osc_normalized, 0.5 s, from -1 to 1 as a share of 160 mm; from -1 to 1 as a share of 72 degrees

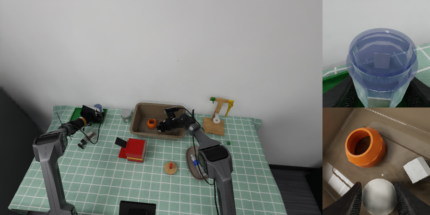R 504 -24 41, 32 53 -78, 53 -79 -32, 38. L 592 376 26, 85 -31 -42, -35 -94 0, 49. Camera -58 -51 872, 65 4 -76, 7 -100 1

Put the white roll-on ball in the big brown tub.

[0.000, 0.000, 0.000, 0.000, 0.000, 0.000, 0.28, 0.001, 0.000, 0.003, 0.000, 0.000, 0.000, 0.85]
